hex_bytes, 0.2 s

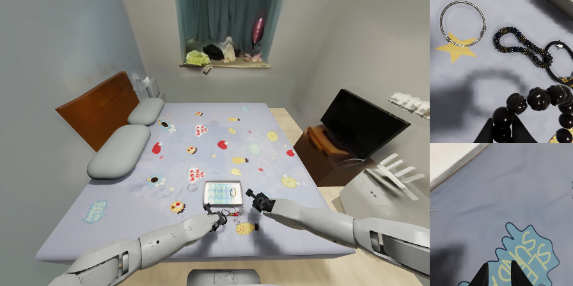R 287 903 366, 0 85 53, 63 -41 66, 17. L 10 929 241, 10 96 25, 84 -22 50, 15. Base. Camera 1022, 0 70 71, 100 0 0

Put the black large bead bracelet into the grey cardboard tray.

800800800800800800CC583E8466BD7228B6803FFF800800800
